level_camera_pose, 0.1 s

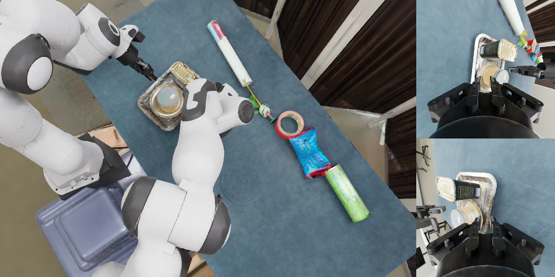R -48 1174 381, -49 82 31, 69 58 -44, 23. L -213 1141 491, 54 78 -31, 65 -62 -43, 23. Camera 1230, 0 98 22, 100 0 0
R488793345451582531569558456023 L447785373554578469565438457023

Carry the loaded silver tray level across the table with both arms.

R490792342455580540560560447023 L445792382544580460560440447023
